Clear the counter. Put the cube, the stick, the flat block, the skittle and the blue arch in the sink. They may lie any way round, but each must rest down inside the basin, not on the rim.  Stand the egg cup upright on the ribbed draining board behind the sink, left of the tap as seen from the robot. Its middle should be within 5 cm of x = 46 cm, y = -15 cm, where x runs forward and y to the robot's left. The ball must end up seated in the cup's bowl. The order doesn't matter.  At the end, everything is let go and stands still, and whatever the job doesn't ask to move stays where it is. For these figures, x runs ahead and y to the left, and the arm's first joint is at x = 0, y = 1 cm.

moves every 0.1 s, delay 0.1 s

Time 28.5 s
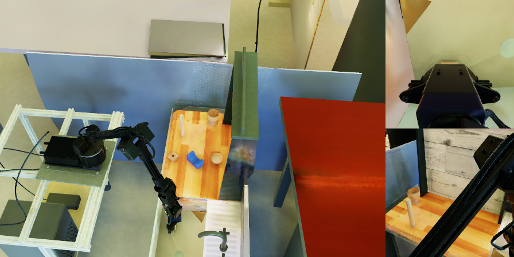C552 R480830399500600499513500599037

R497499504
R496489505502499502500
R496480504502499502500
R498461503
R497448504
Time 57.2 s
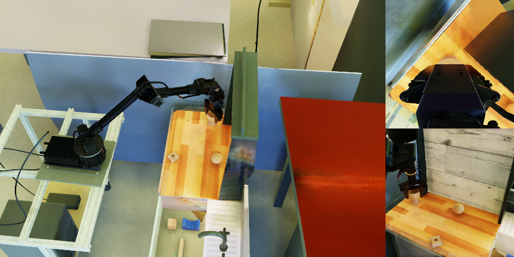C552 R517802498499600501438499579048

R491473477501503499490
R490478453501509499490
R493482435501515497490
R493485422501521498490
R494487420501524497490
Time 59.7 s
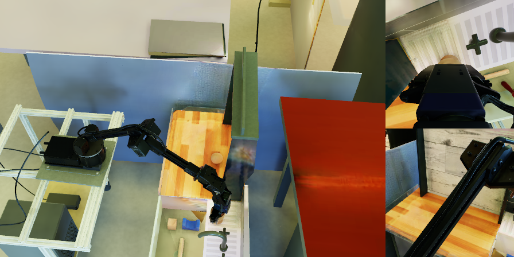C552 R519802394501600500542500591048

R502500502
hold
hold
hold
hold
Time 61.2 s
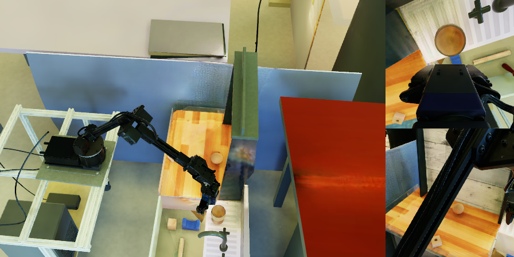C552 R506796400496600502545500589055

R464482550499511498500
R472485561500510498500
R479486568499509497500
R481487569499509497500
R483490569500507498500
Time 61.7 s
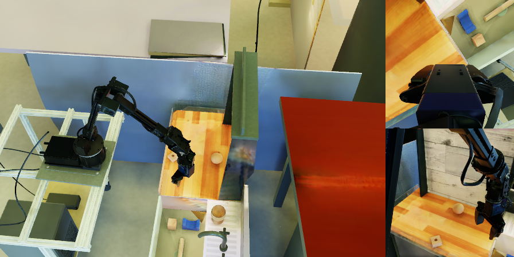C552 R491790421497600502565501576055

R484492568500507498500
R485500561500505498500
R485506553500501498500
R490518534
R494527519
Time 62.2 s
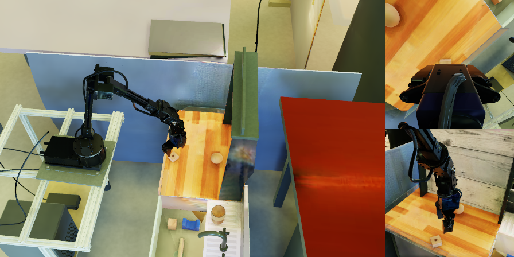C552 R483789449498600501578501563055

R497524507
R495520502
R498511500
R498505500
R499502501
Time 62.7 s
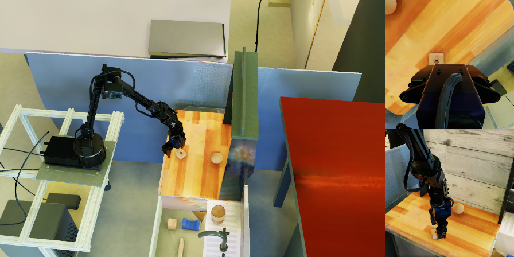C552 R483796454500600501576499565055

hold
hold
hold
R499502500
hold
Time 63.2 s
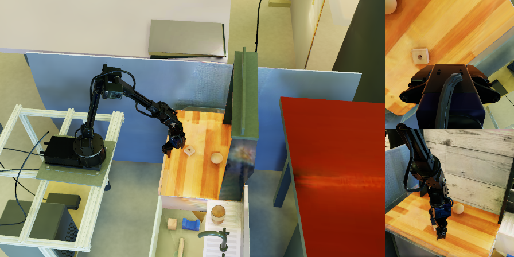C552 R483797454500600501576499565055

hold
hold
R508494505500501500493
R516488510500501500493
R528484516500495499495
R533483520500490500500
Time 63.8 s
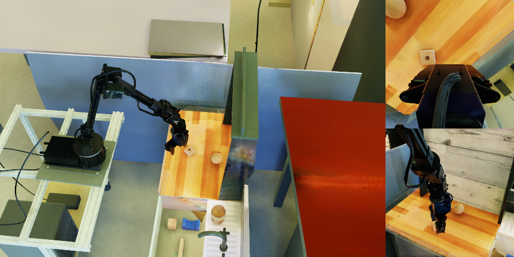C552 R487794456501600502577497564049

R527496517500491500500
R518509513500493500500
R506517506499496501500
R502518502
R499511500
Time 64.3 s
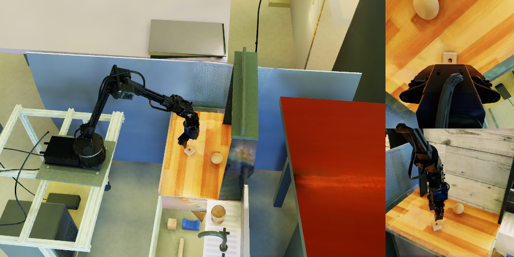C552 R496795462500600502571498570049

R500504500
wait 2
R502499499
R502509500
R501520500
R500526500
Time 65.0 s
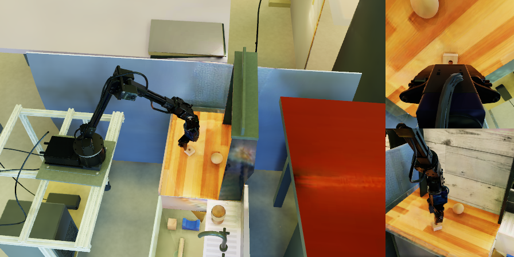C552 R496799463500600502571498570049

R499527500
R499521500
R500515500
R501507500
R501503500
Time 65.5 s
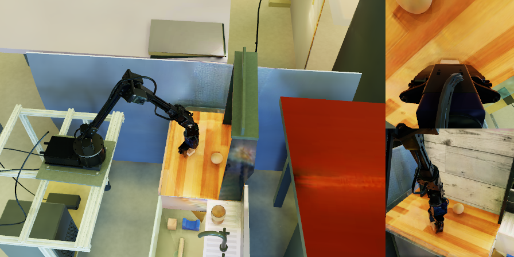C552 R496809462499600502571499570049

hold
hold
hold
R502500500500499500469
R502499500500500500469
R500500499500500501481
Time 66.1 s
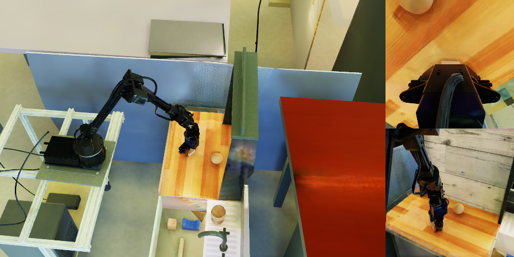C552 R496809463500600502570499571033

R500499500500500501489
R500499500500500500489
R500499499500500500489
R499492499
R499485499
R498484484
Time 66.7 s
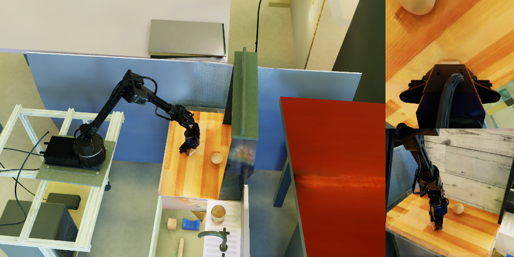C552 R497809463500600502570498571029

R496485471
R491489449500496501490
R489492430500493500490
R487495422500493500490
R486496421500492500490
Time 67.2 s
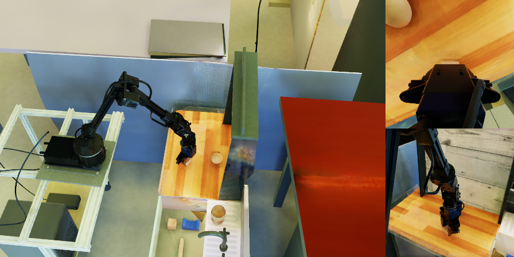C552 R492805446498600501556500583029

R485498423500491500490
R484498423500492499490
R483499423500492500490
R482500423500491500490
R481505424500491500490
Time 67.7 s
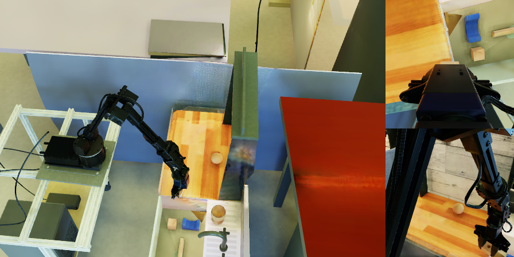C552 R486804414500600500529500596029

R479510425501491500490
R478525432501495501490
R478536438501498502490
R481547456502501502490
R485551471502504502490
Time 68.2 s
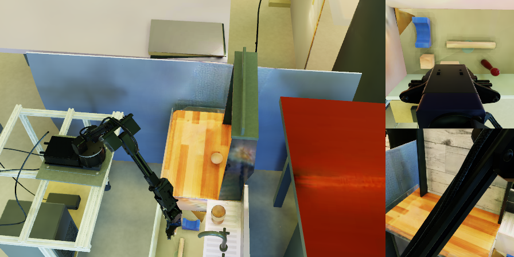C552 R481811386501600498510501599029

R488544485501504502490
R491537494
R497524500501500501490
R501516502501499500490
R502507501
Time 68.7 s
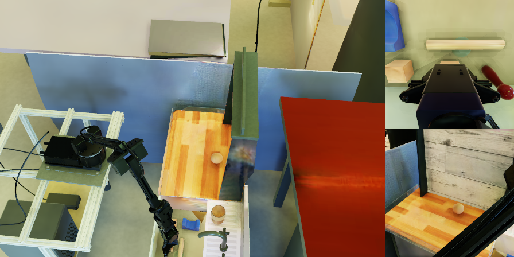C552 R477830379498600500513500599029

R500503500
hold
R499499498
hold
R500499498
hold
R500499498
hold
R500499499500500500528
R500498499500500500528
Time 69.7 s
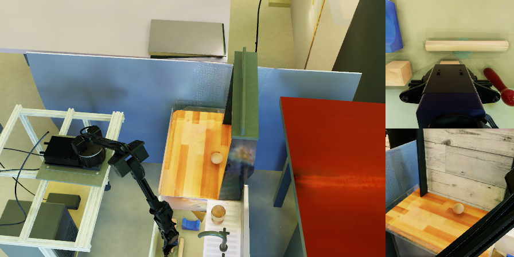C552 R478832379499600501512500599032

R500497500500500500520
R500495500
R500486500
R499478500
R502461503
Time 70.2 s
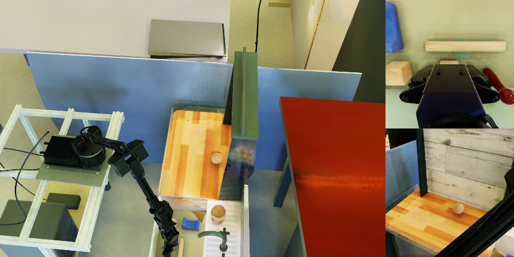C552 R478830378500600500512500599055

R503450507
R510443518
R517440528
R526449543
R532458551499497499500
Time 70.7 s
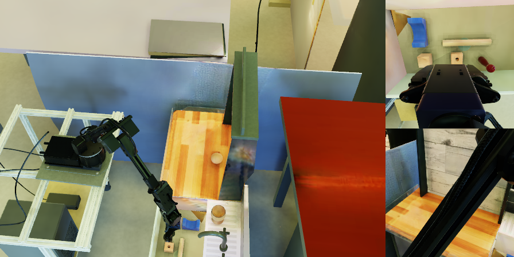C552 R482807385500600500515499599055

R534471559499496500500
R534480564500495501500
R534485567500494501500
R534487567500495501500
R535487566499495501500
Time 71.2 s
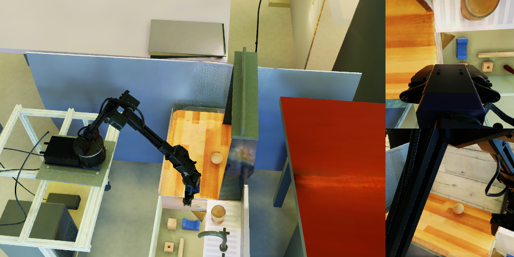C552 R497796411500600501516499599055

R534488567499495501500
R533490567500496501500
R530493567500496501500
R525497559499496501500
R521499551499496502500
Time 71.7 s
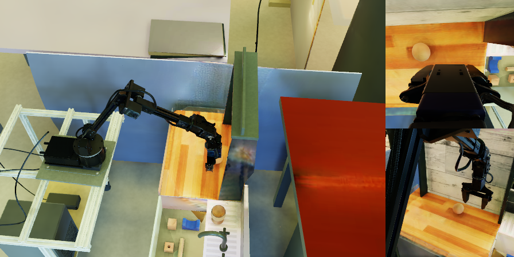C552 R515789438503600502515498599055

R514505537499497502500
R508512526499497502500
R501517513
R498519506
R498512502
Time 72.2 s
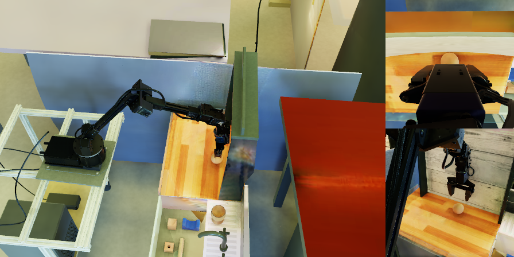C552 R521791451502600502511498599055

R497506501
R498502501
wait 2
R499510502
R498522503
R498529503
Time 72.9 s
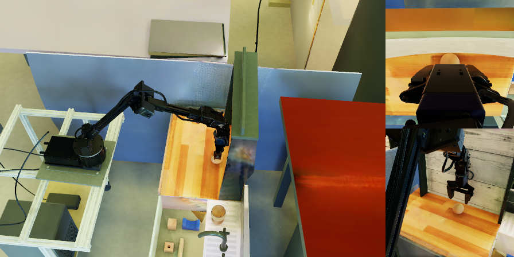C552 R521796452501600502511498599055

R496532502
R496525501
R497518501
R498509501
R499504501
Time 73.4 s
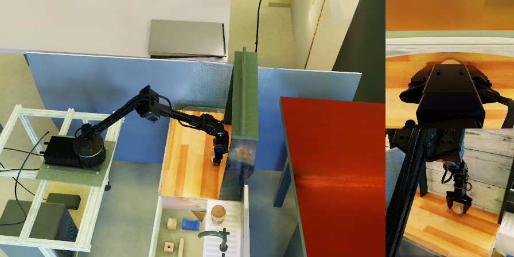C552 R520806452499600501511499599055

R499502501
hold
hold
R498501501
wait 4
R500499500500500500473
R500499500500501500473
R500499500500500500483
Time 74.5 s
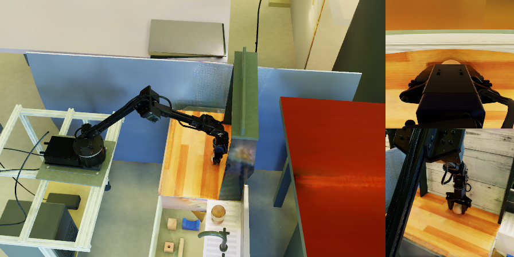C552 R520807452499600501511499599045

R499499500500500500489
R497487500500500500489
R493477501500500500489
R486471487500501501490
R484465474500502499490
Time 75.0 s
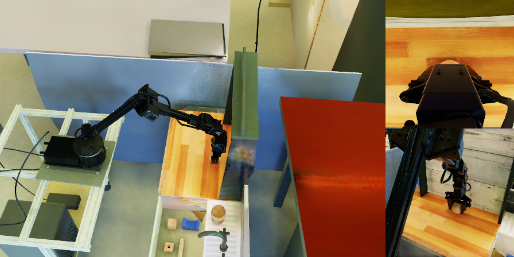C552 R519805452498600501512499599040

R478466453500506499490
R474467436500511499490
R472468426500514499490
R472470425500513499490
R473472429500512499490
